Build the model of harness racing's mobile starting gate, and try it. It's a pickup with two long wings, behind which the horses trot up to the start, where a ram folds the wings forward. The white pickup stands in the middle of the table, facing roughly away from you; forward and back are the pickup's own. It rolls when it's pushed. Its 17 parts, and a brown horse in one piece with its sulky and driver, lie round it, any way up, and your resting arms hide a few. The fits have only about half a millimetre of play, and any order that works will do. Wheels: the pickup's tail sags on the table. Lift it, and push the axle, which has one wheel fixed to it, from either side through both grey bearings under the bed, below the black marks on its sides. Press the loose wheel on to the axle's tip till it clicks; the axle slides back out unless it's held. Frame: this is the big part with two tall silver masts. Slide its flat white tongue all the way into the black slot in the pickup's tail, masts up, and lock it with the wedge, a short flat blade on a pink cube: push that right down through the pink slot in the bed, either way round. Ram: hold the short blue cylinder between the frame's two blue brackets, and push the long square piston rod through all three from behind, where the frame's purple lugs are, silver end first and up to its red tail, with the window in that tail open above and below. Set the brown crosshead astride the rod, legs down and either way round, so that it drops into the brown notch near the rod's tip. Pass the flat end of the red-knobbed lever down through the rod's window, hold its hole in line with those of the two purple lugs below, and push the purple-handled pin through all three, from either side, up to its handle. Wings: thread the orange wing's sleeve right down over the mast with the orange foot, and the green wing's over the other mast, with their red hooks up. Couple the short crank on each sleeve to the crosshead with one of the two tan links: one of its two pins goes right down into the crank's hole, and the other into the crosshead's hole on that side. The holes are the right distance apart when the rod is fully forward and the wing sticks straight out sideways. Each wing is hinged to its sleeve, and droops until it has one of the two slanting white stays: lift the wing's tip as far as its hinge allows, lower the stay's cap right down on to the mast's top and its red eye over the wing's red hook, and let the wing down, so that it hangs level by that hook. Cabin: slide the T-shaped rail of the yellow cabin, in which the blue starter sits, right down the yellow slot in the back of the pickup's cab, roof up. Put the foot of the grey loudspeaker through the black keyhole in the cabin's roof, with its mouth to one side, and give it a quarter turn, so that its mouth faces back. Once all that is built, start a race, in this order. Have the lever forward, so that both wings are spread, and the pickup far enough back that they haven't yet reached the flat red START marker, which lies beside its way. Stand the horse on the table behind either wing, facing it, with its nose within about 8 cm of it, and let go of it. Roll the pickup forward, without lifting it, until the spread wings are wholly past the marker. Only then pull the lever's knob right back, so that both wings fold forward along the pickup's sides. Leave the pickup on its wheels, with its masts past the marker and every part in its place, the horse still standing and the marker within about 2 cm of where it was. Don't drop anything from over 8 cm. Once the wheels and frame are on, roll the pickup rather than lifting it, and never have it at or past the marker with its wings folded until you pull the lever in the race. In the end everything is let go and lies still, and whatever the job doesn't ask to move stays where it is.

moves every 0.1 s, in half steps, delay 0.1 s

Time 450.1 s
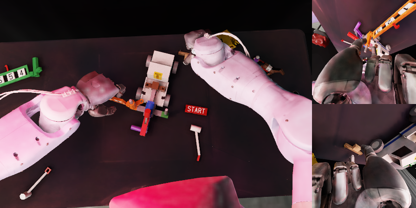C578 R531728344498600499485499401040e579645264 L470700294517599500531495595028e398618223

R500504502
R498504500
R498506498
R500506500
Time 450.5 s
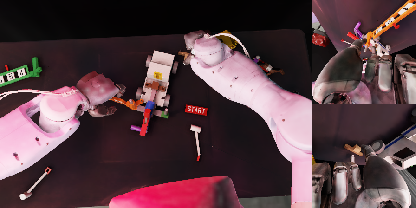C578 R531729344498600499485499401040e578644265 L470700294517599500531495595028e398618223

R500508500
R498508500
R498508500498500500500
R500504500
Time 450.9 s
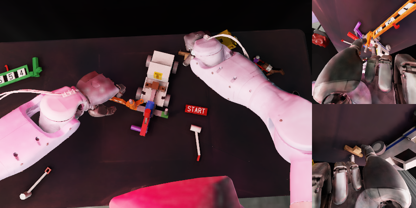C578 R531730344498600499485499401040e578645265 L470700294517599500531495595028e398618223

R500504498498500500490
R500504498498500500490
R498504498
hold
